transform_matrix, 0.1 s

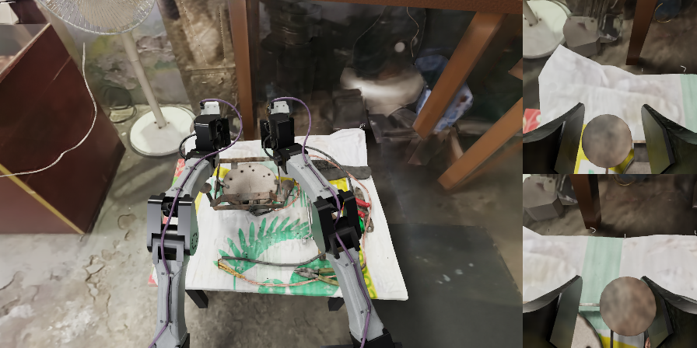R 681 -48 151, 93 4 -36, 5 -100 2, 61. L 683 166 164, 95 1 -31, 1 -100 1, 60. Camera -50 15 854, 62 -1 -78, -3 -100 -2
right matrix: 0.354 0.052 0.934 0.681 0.038 -0.998 0.042 -0.048 0.934 0.020 -0.356 0.151; gripper: 0.061
left matrix: 0.306 0.011 0.952 0.683 0.010 -1.000 0.009 0.166 0.952 0.007 -0.306 0.164; gripper: 0.060

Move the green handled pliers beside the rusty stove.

right matrix: 0.353 0.023 0.935 0.672 0.019 -1.000 0.017 -0.057 0.935 0.012 -0.353 0.181; gripper: 0.060
left matrix: 0.353 0.020 0.935 0.666 0.011 -1.000 0.018 0.168 0.935 0.004 -0.353 0.187
